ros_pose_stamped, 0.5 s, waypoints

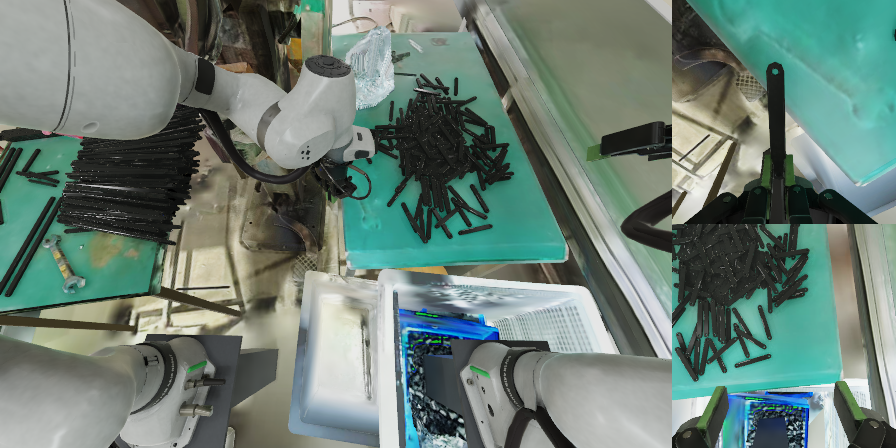R 346 -447 375, 45 -3 -89, 0 -100 3, 91. L 418 19 119, -4 0 -100, -58 -81 2, 12. Camera 67 6 690, 43 0 -90, 1 -100 0
right_pose: {position: {x: 0.3461, y: -0.4470, z: 0.3751}, orientation: {x: 0.973, y: 0.003, z: 0.229, w: 0.014}}
right_gripper: {position: 0.0907}
left_pose: {position: {x: 0.4185, y: 0.0195, z: 0.1190}, orientation: {x: 0.951, y: -0.307, z: -0.017, w: 0.008}}
left_gripper: {position: 0.0123}

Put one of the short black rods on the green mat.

left_pose: {position: {x: 0.3722, y: 0.2505, z: 0.1397}, orientation: {x: 0.998, y: -0.066, z: 0.003, w: 0.001}}
left_gripper: {position: 0.0000}
